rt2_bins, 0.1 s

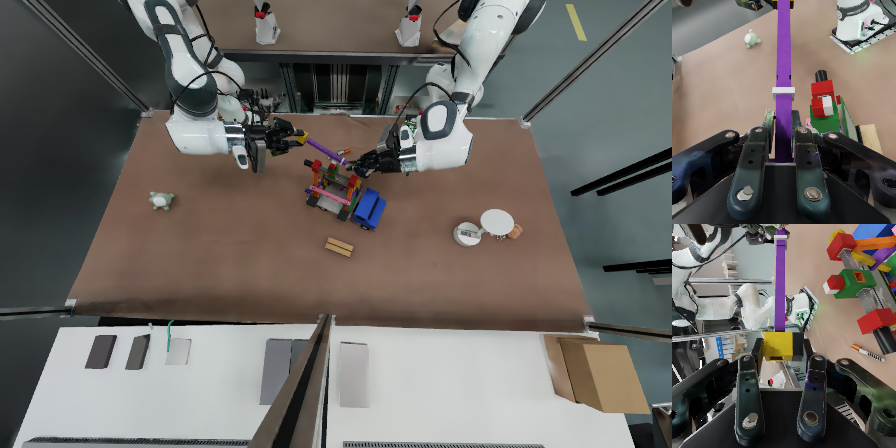R 382 -108 466, -34 86 -38, 18 -34 -92, 40. L 456 68 421, -17 -86 -49, -89 35 -30, 14. Camera 877 25 1053, -31 0 -95, -2 100 0

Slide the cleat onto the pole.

0 129 128 129 122 132 131 255 128 128 128 128 128 128 255
